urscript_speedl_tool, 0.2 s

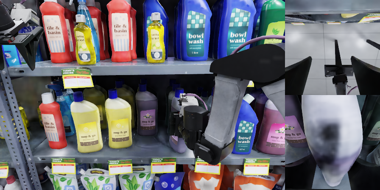R 150 334 565, -1 7 100, 100 0 1, 58. L -355 51 429, 0 88 48, 100 2 -4, 87. Camera 76, -1 33 94, 100 2 0

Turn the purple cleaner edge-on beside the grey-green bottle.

speedl(in_tool([0.005, 0.054, 0.006, -0.30, 0.00, -0.02]), a=5) # right
rq_move(203) # right
speedl(in_tool([0.000, 0.000, 0.000, 0.00, 0.00, 0.00]), a=5) # left
rq_move(0) # left
